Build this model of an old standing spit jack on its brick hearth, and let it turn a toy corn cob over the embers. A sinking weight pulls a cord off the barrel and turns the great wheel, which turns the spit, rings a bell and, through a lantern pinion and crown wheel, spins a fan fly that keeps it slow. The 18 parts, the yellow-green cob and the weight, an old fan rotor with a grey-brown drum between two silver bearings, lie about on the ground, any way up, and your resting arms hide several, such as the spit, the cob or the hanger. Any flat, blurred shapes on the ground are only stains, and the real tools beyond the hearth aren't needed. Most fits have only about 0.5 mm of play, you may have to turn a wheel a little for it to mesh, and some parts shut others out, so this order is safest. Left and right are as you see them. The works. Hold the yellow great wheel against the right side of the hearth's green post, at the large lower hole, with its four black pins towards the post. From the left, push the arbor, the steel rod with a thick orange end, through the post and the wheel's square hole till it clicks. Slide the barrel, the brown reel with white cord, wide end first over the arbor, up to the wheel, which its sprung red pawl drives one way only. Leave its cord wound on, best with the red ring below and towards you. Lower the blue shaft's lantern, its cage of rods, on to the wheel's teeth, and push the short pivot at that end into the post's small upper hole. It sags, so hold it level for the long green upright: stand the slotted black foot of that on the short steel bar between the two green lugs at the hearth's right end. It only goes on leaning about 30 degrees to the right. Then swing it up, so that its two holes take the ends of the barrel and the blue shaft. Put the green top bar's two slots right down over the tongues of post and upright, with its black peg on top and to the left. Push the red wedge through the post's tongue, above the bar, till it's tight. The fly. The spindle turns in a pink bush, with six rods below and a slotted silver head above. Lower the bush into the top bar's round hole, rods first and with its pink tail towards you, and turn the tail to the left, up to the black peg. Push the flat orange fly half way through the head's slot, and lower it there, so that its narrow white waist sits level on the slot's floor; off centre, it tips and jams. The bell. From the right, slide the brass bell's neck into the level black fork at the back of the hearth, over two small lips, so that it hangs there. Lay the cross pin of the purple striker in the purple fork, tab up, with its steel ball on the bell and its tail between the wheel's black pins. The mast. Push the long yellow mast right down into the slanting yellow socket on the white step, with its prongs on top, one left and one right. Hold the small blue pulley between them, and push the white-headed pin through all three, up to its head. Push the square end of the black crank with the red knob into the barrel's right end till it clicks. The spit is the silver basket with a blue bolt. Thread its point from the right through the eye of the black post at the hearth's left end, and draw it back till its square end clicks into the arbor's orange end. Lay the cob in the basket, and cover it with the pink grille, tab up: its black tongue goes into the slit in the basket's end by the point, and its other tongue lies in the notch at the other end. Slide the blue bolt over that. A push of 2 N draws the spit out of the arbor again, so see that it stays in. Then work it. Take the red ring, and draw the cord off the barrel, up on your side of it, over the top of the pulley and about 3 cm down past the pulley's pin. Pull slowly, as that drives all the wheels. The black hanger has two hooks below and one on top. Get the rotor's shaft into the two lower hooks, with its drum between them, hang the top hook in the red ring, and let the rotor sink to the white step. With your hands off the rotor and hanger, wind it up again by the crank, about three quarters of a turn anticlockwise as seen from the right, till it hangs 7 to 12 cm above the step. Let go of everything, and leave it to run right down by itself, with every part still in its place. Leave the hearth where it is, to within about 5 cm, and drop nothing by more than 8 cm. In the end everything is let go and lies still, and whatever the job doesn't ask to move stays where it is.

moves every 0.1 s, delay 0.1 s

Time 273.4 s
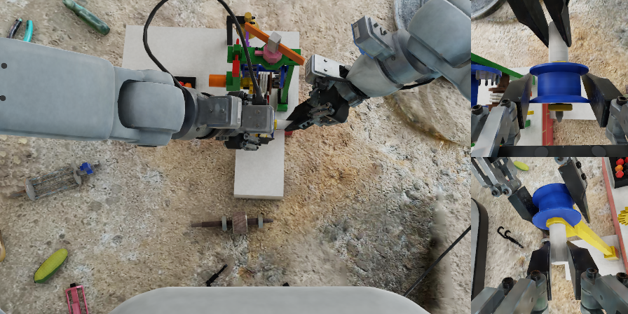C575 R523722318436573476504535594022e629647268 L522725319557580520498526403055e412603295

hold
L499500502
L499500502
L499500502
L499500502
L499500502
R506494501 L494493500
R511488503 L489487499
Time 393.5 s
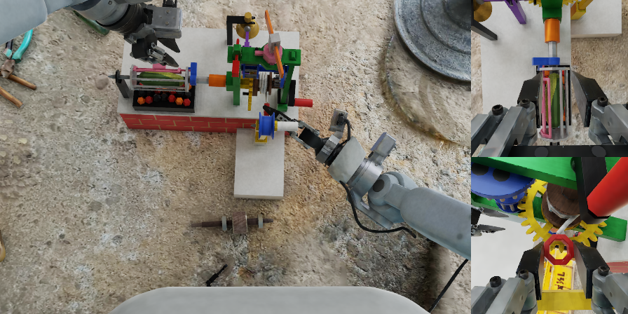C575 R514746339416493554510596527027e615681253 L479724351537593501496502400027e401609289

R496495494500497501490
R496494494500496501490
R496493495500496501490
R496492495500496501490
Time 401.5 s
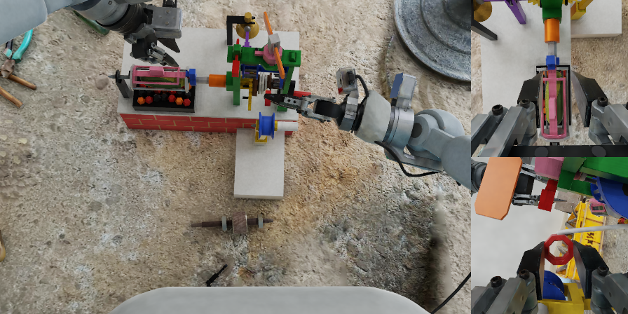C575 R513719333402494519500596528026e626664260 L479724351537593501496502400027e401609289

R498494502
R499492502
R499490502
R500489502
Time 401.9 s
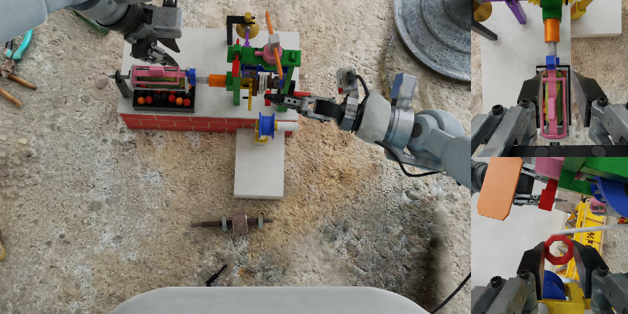C575 R513719333402494519500596528026e626664259 L479724351537593501496502400027e401609289

R500488503
R500487502
R500487502
R500486502
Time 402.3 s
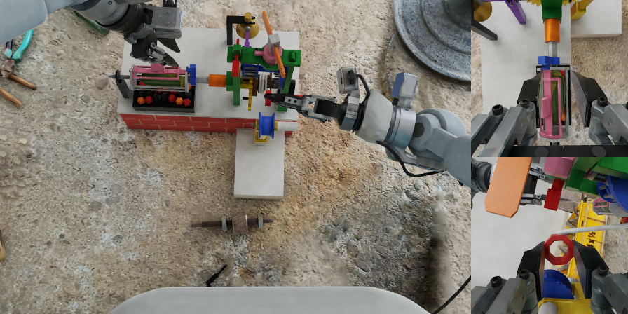C575 R513717332402494519500596528026e627663259 L479724351537593501496502400027e401609289

R500485502
R500485501
R500485501
R500485502
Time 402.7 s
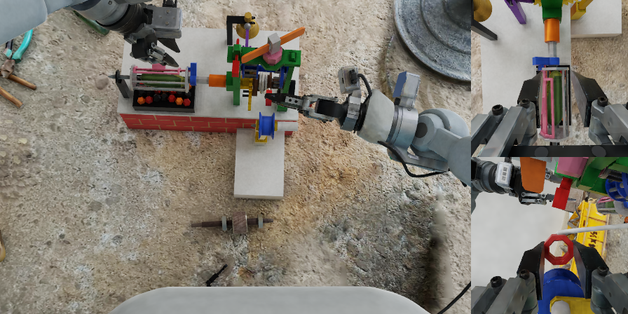C575 R513714331402494519500596528026e628661258 L479724351537593501496502400027e401609289

R500485502
R500485502
R500485501
R500486501
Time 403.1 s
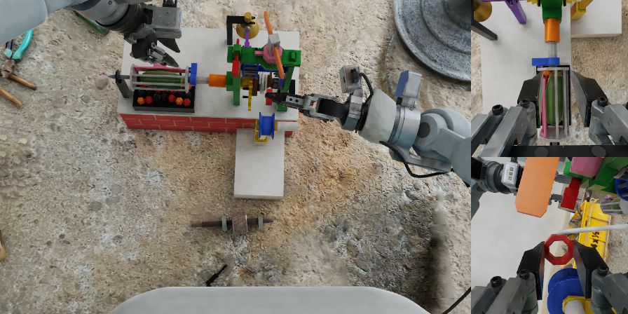C575 R513712331402494519500596528026e630660257 L479724351537593501496502400027e401609289

R500486501
R500486500
R500486499
R500486499
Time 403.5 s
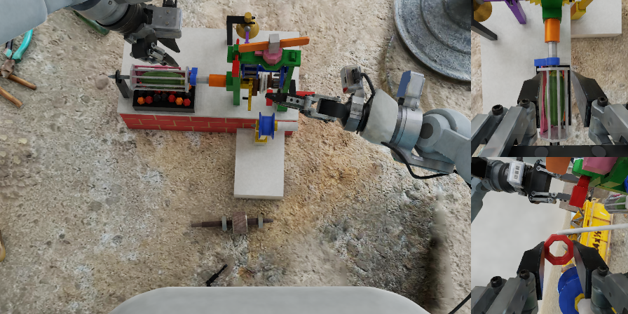C575 R513709329402494519500596528026e631658256 L479724351537593501496502400027e401609289

R500487499
R500487499
R500487498
R499488497
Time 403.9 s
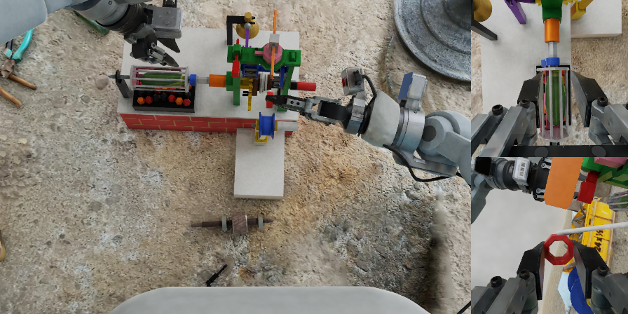C575 R513707327402494519500596528026e633657254 L479724351537593501496502400027e401609289

R499490496
R500491495
R500492495
R500493495
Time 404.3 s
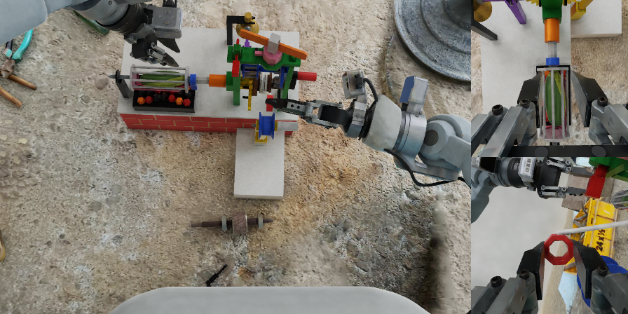C575 R513705325402494519499596528026e634656253 L479724351537593501496502400027e401609289

R499494494
R499495494
R499495493
R500496493
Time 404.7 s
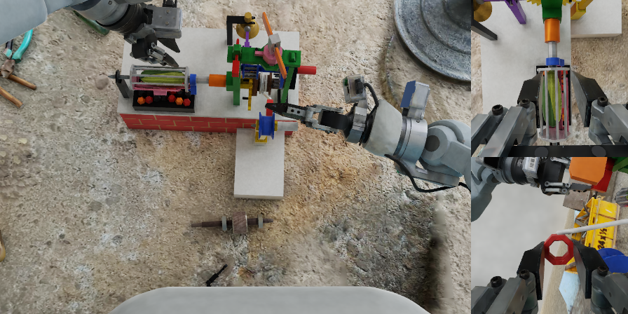C575 R513704322402493519499596529026e635655251 L479724351537593501496502400027e401609289

R500497493
R500498493
R500498492501500500490
R500499492e501503492
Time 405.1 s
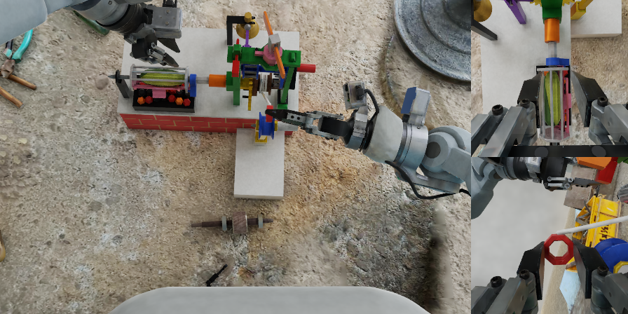C575 R512704319402493519499596529026e635654250 L479724351537593501496502400027e401609289

R500499493502500500490e501503492
R500500494
R500500495502501501490
R500501494503501501490
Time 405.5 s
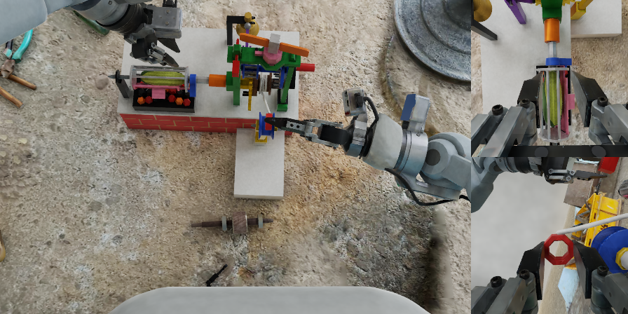C575 R512705317402493518499595531026e636655248 L479724351537593501496502400027e401609289

R500503494503500500490
R500503494503500500490
R500504494
R501505494502501500490
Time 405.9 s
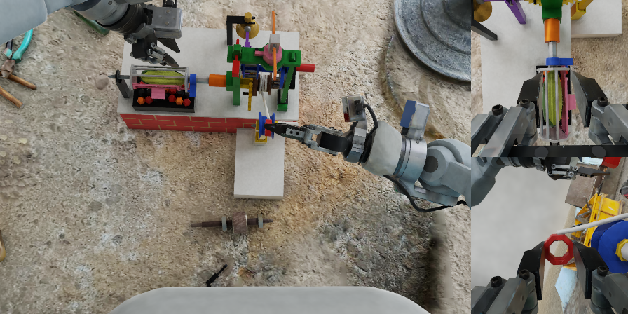C575 R512706314402492518499594535026e636656247 L479724351537593501496502400027e401609289

R500505494503501500490
R500505495503501500490
R501506494503500500490
R501506494503500500490
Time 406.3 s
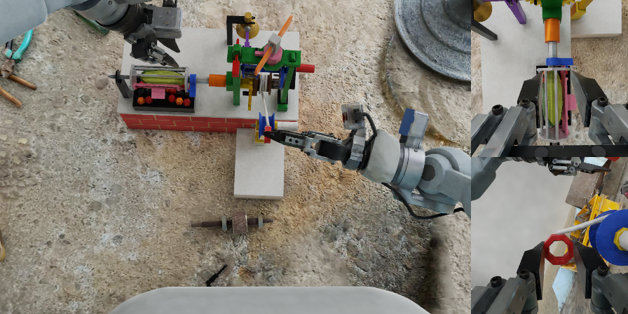C575 R512708312402491517499591540027e636656246 L479724351537593501496502400027e401609289

R500506495503501500490
R500504497
R501503499
hold
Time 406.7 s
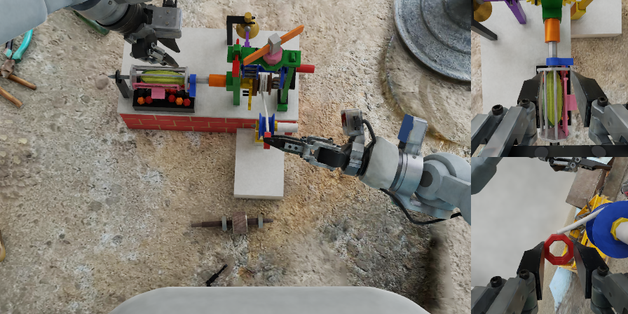C575 R512709310402491518499591542027e635657246 L479724351537593501496502400027e401609289

hold
hold
hold
hold
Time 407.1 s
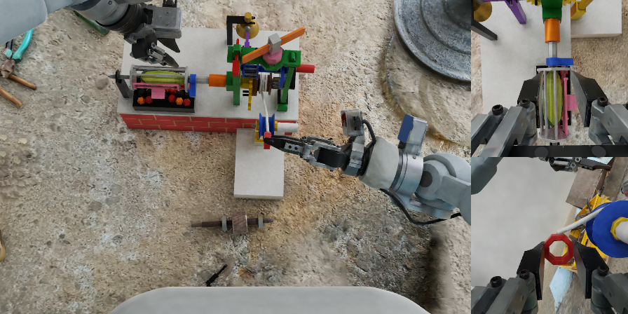C575 R512709310402490518499591542027e635657246 L479724351537593501496502400027e401609289

hold
R501502498501500500490
R501505496503500499490
R500506496503500499490
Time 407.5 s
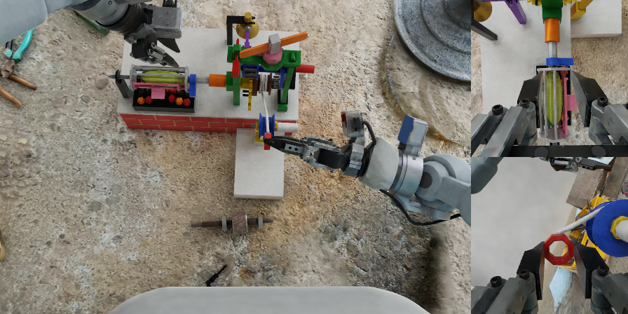C575 R512709310402490517499590544027e635658246 L479724351537593501496502400027e401609289

R500506497502500500490
R500506498503500500490
R500506498
R500505498503500499490
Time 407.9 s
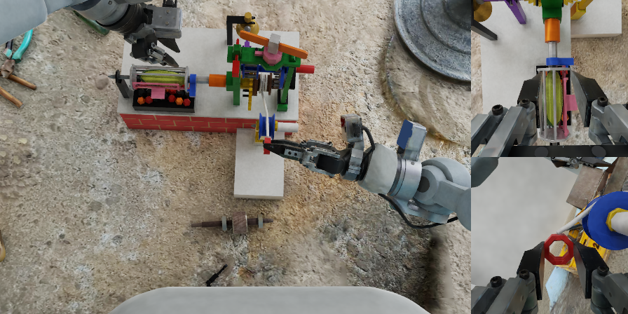C575 R512711309402489517499588548027e635659246 L479724351537593501496502400027e401609289

R500505498503500499490
R501506499503500500490
R501507499503500500490
R500507499503500499490
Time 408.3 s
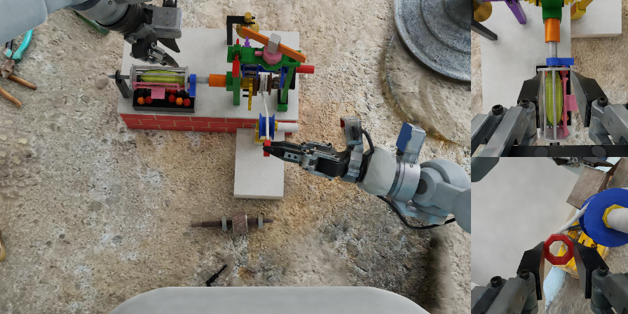C575 R512713308402489516499585552027e634660247 L479724351537593501496502400027e401609289

R500506499503500499490
R500506500503500499490
R500506500503500500490
R500506499503500500490
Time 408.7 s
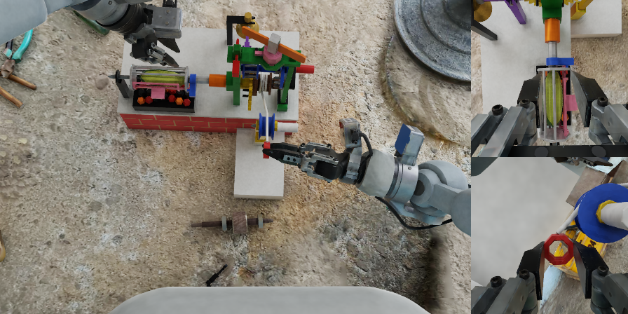C575 R512715308402488516499583556027e633662247 L479724351537593501496502400027e401609289

R500506499503500499490
R500506499503500499490
R500506499503500500490
R500507499503500500490
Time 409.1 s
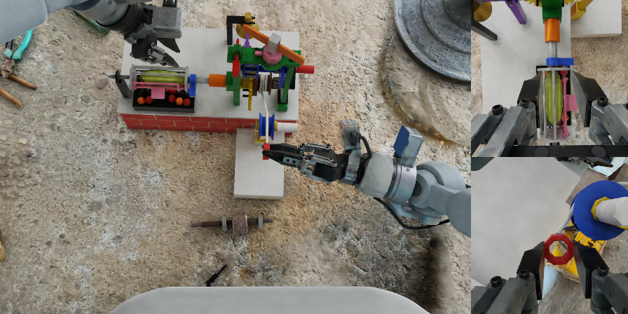C575 R512717308402488515499580560027e632663248 L479724351537593501496502400027e401609289

R500506499503500499490
R500506499503500499490
R500506499503500499490
R500507500503500500490
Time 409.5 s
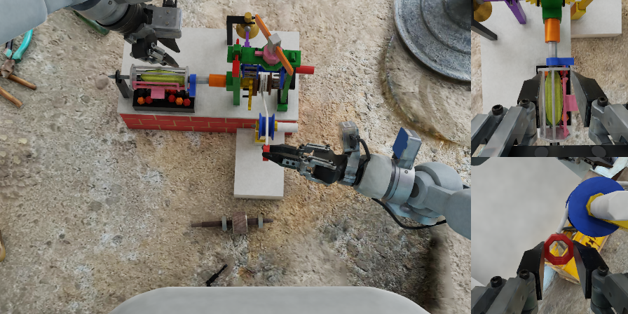C575 R512718308402487515500577564027e631665248 L479724351537593501496502400027e401609289

R501507500503500500490
R500507500503500499490
R500506500503500499490
R500506501
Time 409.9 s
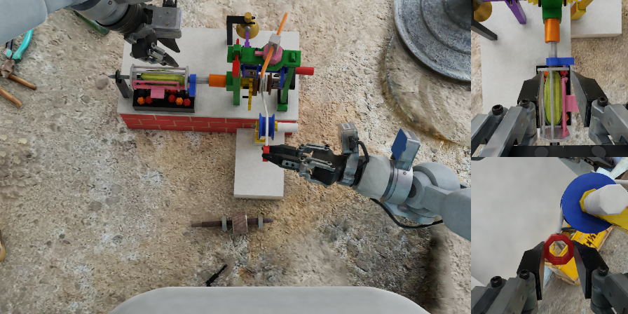C575 R512720308402487514500574567027e629666249 L479724351537593501496502400027e401609289

R501506502502500500490
R501506502503500499490
R500506502
R500506502502500499490
